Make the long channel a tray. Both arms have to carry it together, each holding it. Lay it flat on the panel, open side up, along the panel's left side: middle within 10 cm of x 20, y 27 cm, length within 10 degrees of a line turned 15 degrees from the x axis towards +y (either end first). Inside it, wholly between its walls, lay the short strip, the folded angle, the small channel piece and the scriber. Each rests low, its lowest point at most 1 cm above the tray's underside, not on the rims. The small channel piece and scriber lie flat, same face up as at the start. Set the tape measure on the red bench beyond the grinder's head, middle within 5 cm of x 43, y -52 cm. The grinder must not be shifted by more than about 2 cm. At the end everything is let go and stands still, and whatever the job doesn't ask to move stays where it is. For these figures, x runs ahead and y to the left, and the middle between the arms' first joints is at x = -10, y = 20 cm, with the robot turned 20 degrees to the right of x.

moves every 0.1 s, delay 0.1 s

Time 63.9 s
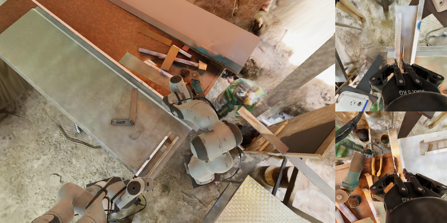C575 R523833350514597479424497435028e549700272 L454848217500600500422500562017e385700174

R518514559494496499500
R518516559494496499500
R516523557494496499500
R515527555494497499500
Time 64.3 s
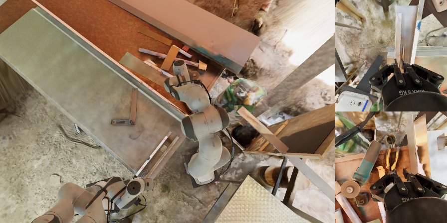C575 R533840375518594472428494431028e541712294 L454848217500600500422500562017e385700174

R512538545496498500500
R509545537497498500500
R503539519
R498529509
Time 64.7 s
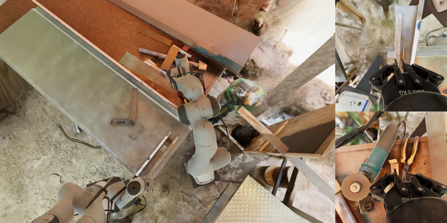C575 R539857392521592468430491429028e537729312 L454848217500600500422500562017e385700174

R496510501
R498500501
R499497501
R498498500
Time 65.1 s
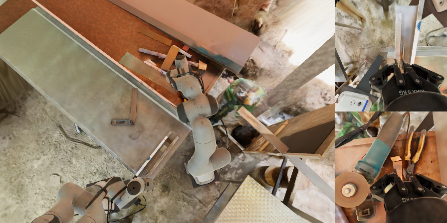C575 R539863393521592468430491429028e537734315 L454848217500600500422500562017e385700174

R497498499
R498498499
R499498500
hold
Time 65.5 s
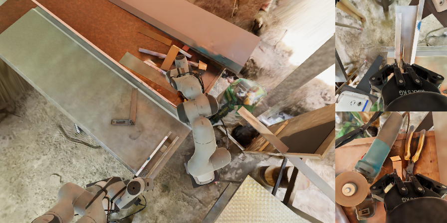C575 R538862393520592468430491429028e537734315 L454848217500600500422500562017e385700174

hold
hold
R500504500500500501514
R499508501500499501514
R499507502500499500512
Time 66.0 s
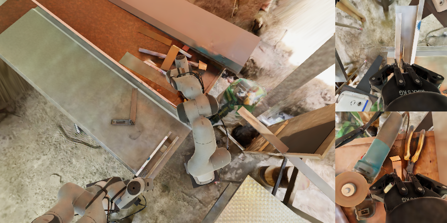C575 R538863393520593468430490429035e537734315 L454848217500600500422501562017e385700174

R499508502
R499507502
R500506501
R500506502
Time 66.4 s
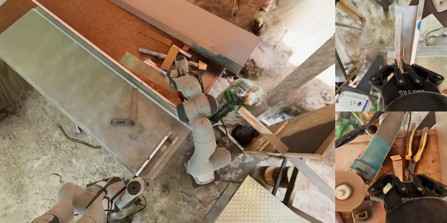C575 R538866393520592467431490428043e537735316 L454848217500600500422501562017e385700174

R500506502
R500507502
R499506502
R499505502
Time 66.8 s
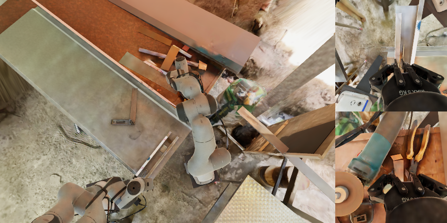C575 R538868393520592468431490428043e536737317 L454848217500600500422501562017e385700174

R499505501
R499506501
R499504501
R499503502
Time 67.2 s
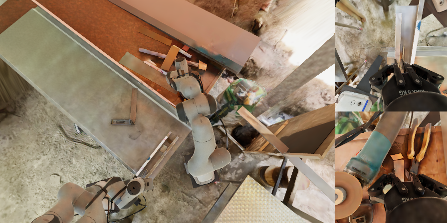C575 R538869394520592468431490428043e536738317 L454848217500600500422501562017e385700174

R499503502
R499503501
R499503501
R499503501
R499503501
R499503501
R499503501500500500460
R499503501500500500460
R499503500500500500460
R499503499500500500468
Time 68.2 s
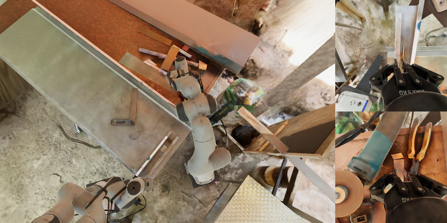C575 R538869394520593468431490428033e536738318 L454848217500600500422501562017e385700174

R499503499500500500468
R499503499500500500468
R499503499
R499503499
R499503499
R499503499
R499494499
R499484499
R499470498
R500462497
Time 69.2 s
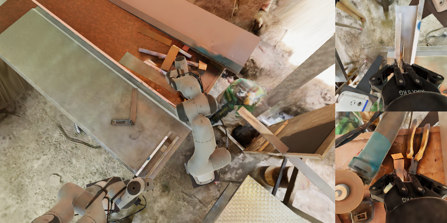C575 R537866394520593468431490428033e537735316 L454848217500600500422501562017e385700174

R495456483500495502490
R490452472500489504490
R483453457501485506490
R480460451501484507490
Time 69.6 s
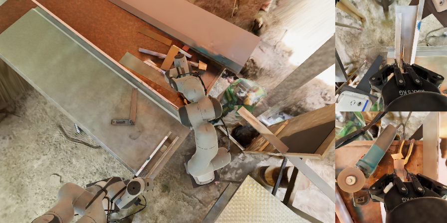C575 R533847386519593470440486421033e539722306 L454848217500600500422501562017e385700174

R479474446501484507490
R479477446501484507490
R478479444501484508490
R477481443501484508490
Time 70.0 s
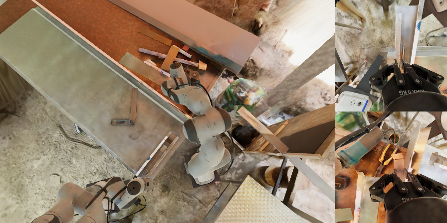C575 R523835364515595474463481409033e544706285 L454848217500600500422501562017e385700174

R476486442501484508490
R475488442500484507490
R475490442500484508490
R475490443501484508490
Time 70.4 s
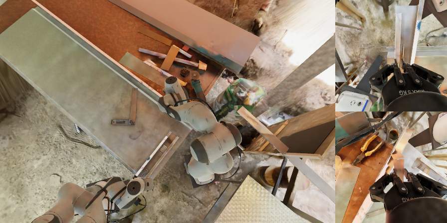C575 R512829339511597477489478403033e550698265 L454848217500600500422500562017e385700174

R475493442501485508490
R475494441501485508490
R474497441500484508490
R475498441500484508490
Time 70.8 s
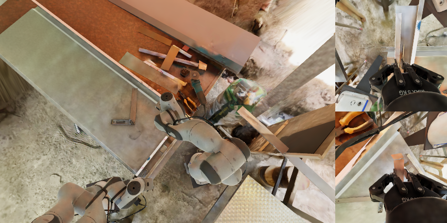C575 R501826314505598480516479403033e557696248 L454848217500600500422501562017e385700174

R474500441500485508490
R474501442501485508490
R474505442501485508490
R474507442500485508490
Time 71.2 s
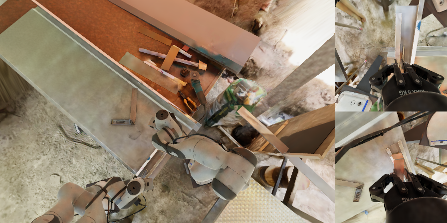C575 R489827289499598481541483410033e566697237 L454848217500600500422501562017e385700174

R474511443500484508490
R474513443500484508490
R475520447500487507490
R477527451500489506490
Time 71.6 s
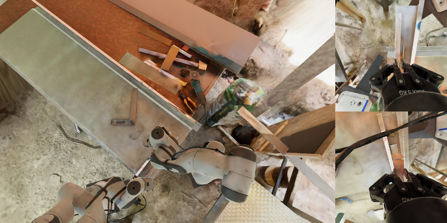C575 R478832265493598480563489423033e568697238 L454848217500600500422501562017e385700174

R484529470500494503490
R491527485
R496512498
R497502498
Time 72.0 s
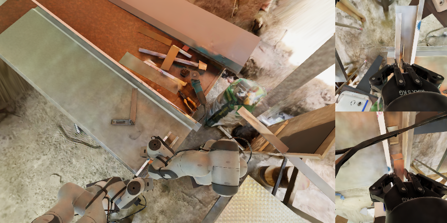C575 R473843253491597479569491428033e556696244 L454848217500600500422501562017e385700174

R499496499
R501498499
hold
hold
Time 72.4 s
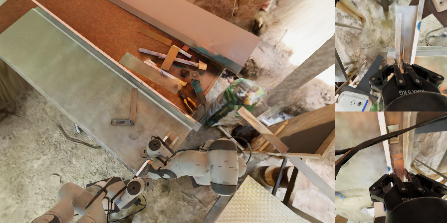C575 R472843253491597479569491428033e555696244 L454848217500600500422501562017e385700174

hold
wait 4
R500503501500498500490
R500506502499496499490
R500506502499496499490
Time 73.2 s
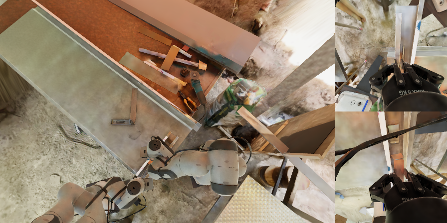C575 R473843253491597479570491429033e555696244 L454848217500600500422501562017e385700174

R498506502
R499506501
R499506501
R499507500
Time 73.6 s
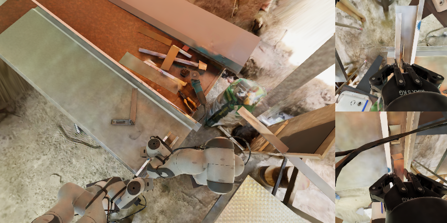C575 R473846254493597478572490431033e551696246 L454848217500600500422500562017e385700174

R498507500
R499506500
R498506501
R498506500
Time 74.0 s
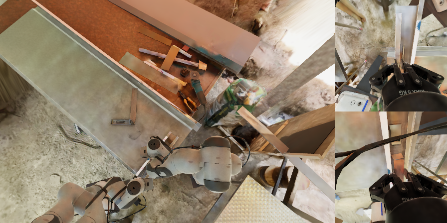C575 R473848253493597478572490431033e548696247 L454848217500600500422501562017e385700174

R498506500
R499507501
R499507501
R499507500
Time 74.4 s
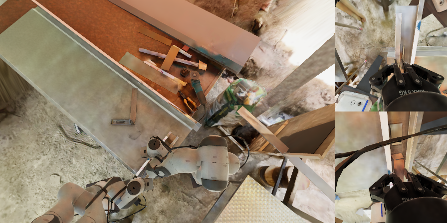C575 R473850254493597478572490431033e546697248 L454848217500600500422500562017e385700174

R498506500
R498505500
R499506501
R498506500
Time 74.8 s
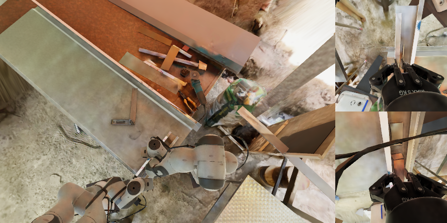C575 R473852253493597478572490431033e543697249 L454848217500600500422501562017e385700174

R498504500
R498502500
hold
hold
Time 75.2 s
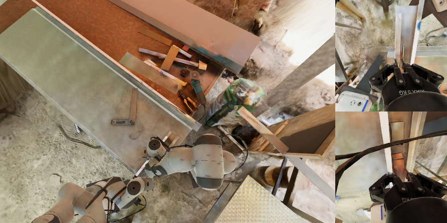C575 R473853253493597478572490431033e541697249 L454848217500600500422500562017e385700174

R499500501500500500514 L500500500500500500525
R499500500500500500510 L500500500500500500525
R500499500500500500510 L500500500500500500522
R500497500 L500500500500500500513
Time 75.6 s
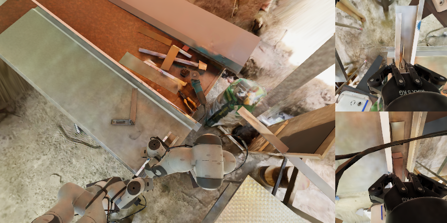C575 R472853253492597478572490431041e541697249 L454848217500600500422500562034e385700174

R503491507502499499500
R506485514504499498500
R514485529508497497500
R518489539510496497500 Le501502493
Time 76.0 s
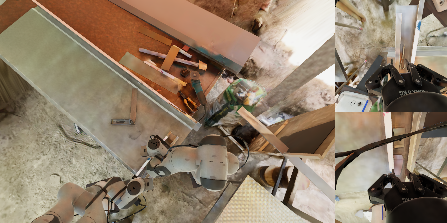C575 R474849258494598482573492432043e546696248 L454848217500600500422500562043e385700174

R520495545511496497500 Le501503493
R518496544511496497500
R514500534509497497500
R511503526506498498500
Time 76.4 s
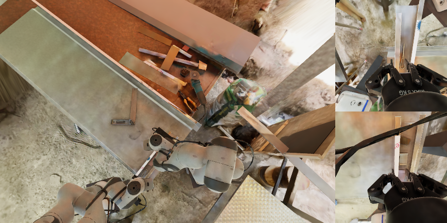C575 R481847275498600496577499436043e552696247 L455848217500600500422501562043e386701172

R506503512503499499500
R502502504
hold
hold
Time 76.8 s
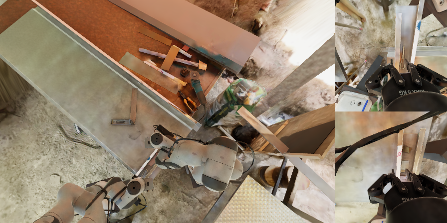C575 R483848280500600500578500437043e551696247 L454848217500600500422501562043e386701172

hold
hold
hold
R501510500 L500508500
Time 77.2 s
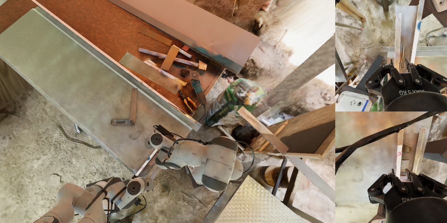C575 R483848280500600500578500437043e550696248 L454848217500600500422501562043e386701173

R501521500 L500515499
R501528501 L501521500
R499526502 L501521501
R498512501 L501519501
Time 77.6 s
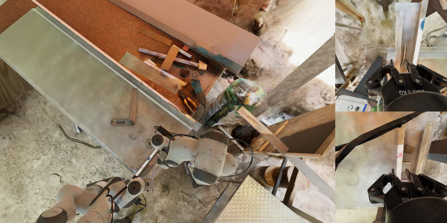C575 R484856280500600500578500437043e542697254 L454854217500600500422500562043e393699181

R499503500 L502517500
R500497500 L502510500
L503503499e504500509
L501499498e501501491
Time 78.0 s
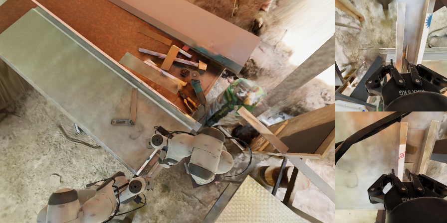C575 R483858280500600501578501437043e539698257 L454859217500600499422501562043e400698196

L502499498
L502499499
L502500501
hold
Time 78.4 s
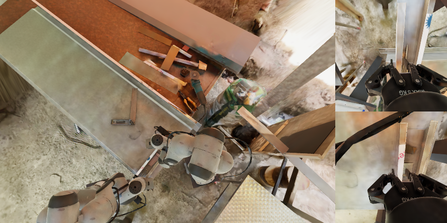C575 R483858280500600501578500437043e539698257 L454859217500600500422500562043e400698194

hold
hold
hold
hold
R500500500500500500460 L500500499501500500460
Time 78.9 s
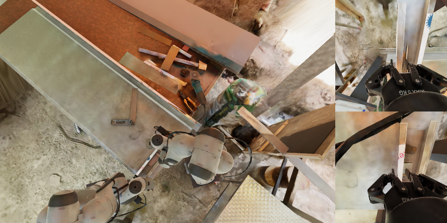C575 R483858280500600501578500437043e539698257 L454859217500600500422501562043e400698195

R500500500500500500460 L500500499501500500460
R500500500500500500460 L499500500501500500461
R500500500500500500470 L499499501500500500471
R500500500500500500479 L500499501500500500480
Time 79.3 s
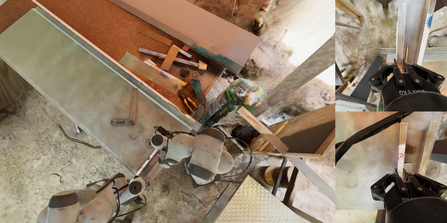C575 R483858280500600501578500437020e539698257 L454859217501600500422500562019e400698194

R500499500500500500483 L500499500500500500481
R500495500500500500483 L501495500500500501481
R500491500500500500483 L501491500500500501481
R506487508500503500490 L500487512500503500490
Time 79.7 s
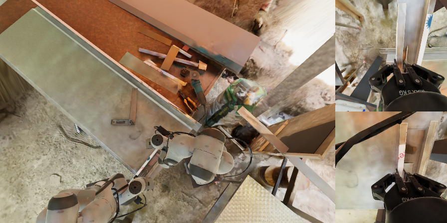C575 R483857280500600501578500437018e540698256 L454858217500600500422500562019e399698192

R512487517500506500490 L499487524500506499490
R516488526500509500490 L498488537499509499490
R518490527500510500490 L497489539499510500490
R517492527500512500490 L493491544499513500490
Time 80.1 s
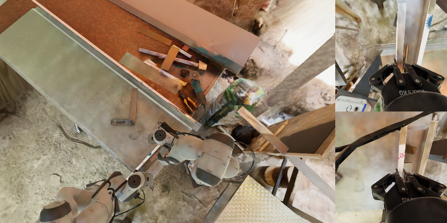C575 R489852287500600500571500429018e547696251 L453853227500600501428500570019e396698186

R517493527500514500490 L491492546500514500490
R514496523500516500490 L485495548500516500490e503498522
R511498519500517500490 L482498547499517500490
R504499511501519500490 L475500545499519499490
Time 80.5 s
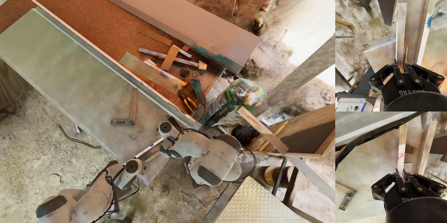C575 R496850297500600500553500415018e551696251 L448851247499600501446499584019e396698193

R500499506501519500490 L471500543499520499490
R491499497501520500490 L464500537499521499490
R485500491500521500490 L461499535500522500490
R477500482500522500490 L457500530499522500490
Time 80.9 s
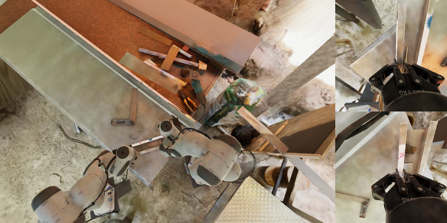C575 R495850298500600500525500403018e550696250 L434851265500600500474500597019e395697202

R472500477500522500490 L455501526500522500490
R466499471500522500490 L454501522499522499490
R462499468500522500490 L454500519500522499490
R458500466500521500490 L456500517499521500490
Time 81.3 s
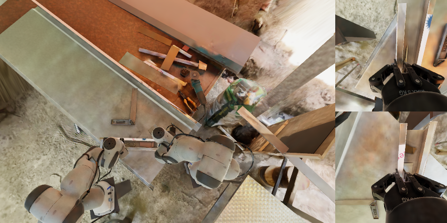C575 R484850287501600500491500400018e546696249 L415851276500600500508500600019e391697207

R457500466500520501490 L457501515500521500490
R457500468500519500490 L462501514500519500490
R457499470501518500490 L465501514500518499490
R459502474501516500490 L470502513500516500490
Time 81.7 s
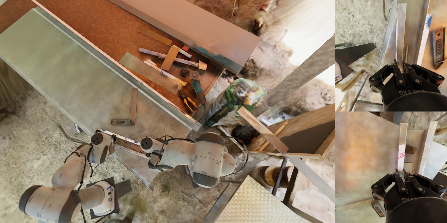C575 R467850273500600500462500407018e539698252 L397851282499600500537500593019e386697210

R461504477500515500490 L473504512499515500490
R467507481500513500490 L479507511499513500490
R469507485500512500490 L482508511500512499490
R476510489501509500490 L487511509500509499490
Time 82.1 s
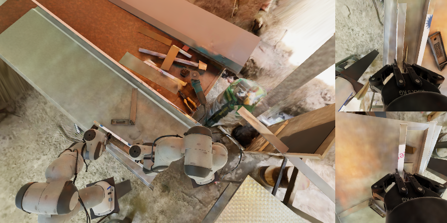C575 R452852263501600499443500418018e530701259 L386852287499600500556501583019e382698216

R479511492501507500490 L489512507500508500490
R488511497501504500490 L495512505500504500490
R494509501 L498510502
R498506502 L501507500
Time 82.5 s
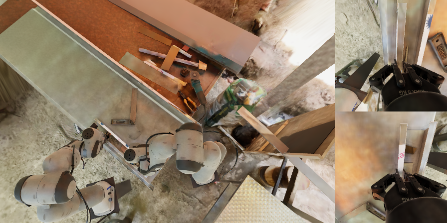C575 R446857259501600500436501423018e522705264 L383857290500600500563500577019e378699224

R497505501 L500505500
R497503502 L500503500
R497501502
R497501502
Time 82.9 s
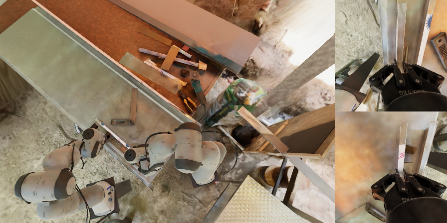C575 R446858259501600500436501423018e521706264 L383859289500600500563500577019e377700226

R497501502
R497501502
R497501502
R498501501
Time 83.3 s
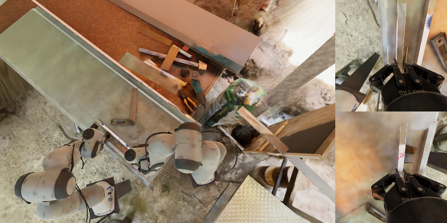C575 R446858260501600500436501423018e521706264 L383859290500600500563500577019e377700226

R498501501
R498501501499500501523 L501500500500500500522
R498501501499500501523 L501500500500500500522
R498500501500500501523 L501499500500500500521
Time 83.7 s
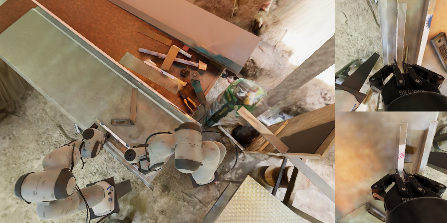C575 R446858260501600500436501423022e521706264 L383859290500600500563500577023e377700226

R500499500500500500515 L498498499500500500513
R500488500500500500506 L497488499
R500478501 L498479499
R506464505 L496467496
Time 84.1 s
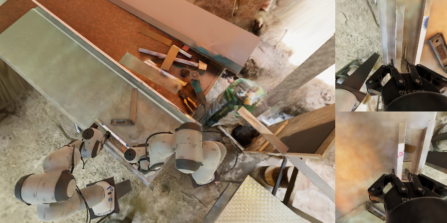C575 R445855260500600500436500423041e524704263 L383856290500600501563500577040e379699222

R512460508 L492463494
R525459521 L479460487
R534462529 L469460482
R531473527 L469471482
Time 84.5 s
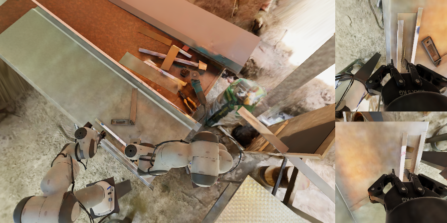C575 R452839266500600500436501423041e538698251 L377840287499600501563500577040e385696202

R522483519 L478482487
R510495508 L490496494
R503499503 L496500498
hold
